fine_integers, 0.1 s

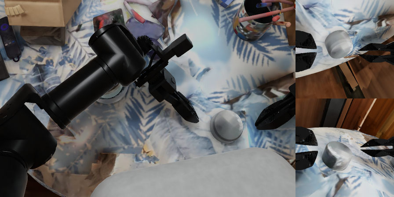R 294 -262 56, -54 71 -45, 64 0 -77, 11. L 297 -82 58, -51 -72 -47, -66 -2 75, 6. Camera 156 38 894, 22 2 -98, 8 -100 0
29368,-26241,5613,-16913,-11477,736,1072,29733,-8246,5788,17199,-11409,-469,584

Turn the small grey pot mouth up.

29367,-26235,5616,-16920,-11477,736,980,29666,-8746,5792,17065,-11421,-531,472
